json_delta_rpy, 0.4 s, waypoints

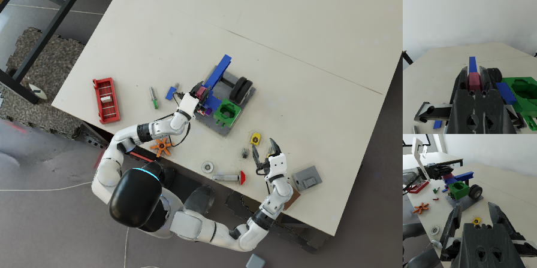R 333 -253 222, 74 65 -20, 66 -75 0, 57. L 444 4 210, 99 -15 -1, -15 -99 -2, 26. Camera 27 -169 1398, 21 9 -97, 41 -91 0

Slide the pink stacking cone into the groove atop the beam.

{"right": {"position": {"x": 0.0, "y": 0.3, "z": 0.1}, "rotation": {"roll": 0.1, "pitch": 0.0, "yaw": 0.0}, "grip": 0.68}, "left": {"position": {"x": 0.3, "y": -1.1, "z": 0.0}, "rotation": {"roll": 0.0, "pitch": 0.0, "yaw": -0.4}, "grip": 0.44}}
